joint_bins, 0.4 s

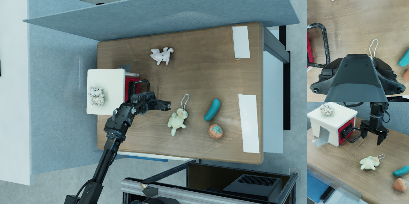R joints -4 16 12 1 56 -3, 344 -23 86, 7 -1 -100, -2 -100 1, 52. Camera 380 -479 913, -3 50 -87, 5 -86 -50

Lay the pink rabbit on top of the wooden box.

137 154 91 130 135 79 255
